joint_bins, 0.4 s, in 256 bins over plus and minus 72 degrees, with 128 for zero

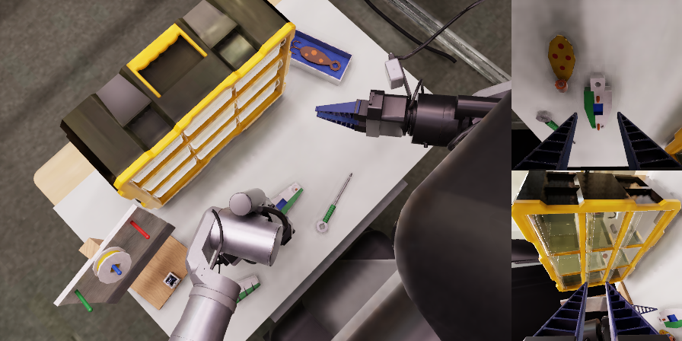R joints 5 -58 55 -92 -44 -42 -10, 284 -195 210, 83 50 -22, -19 -11 -97, 26. L joints -31 21 -65 -80 39 54 -59, 223 -23 40, 0 -30 -96, 100 0 0, 55. Camera 178 82 1016, 14 -14 -98, -71 -71 0

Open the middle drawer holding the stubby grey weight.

120 163 116 154 123 122 116 64 128 128 128 128 128 128 128 136
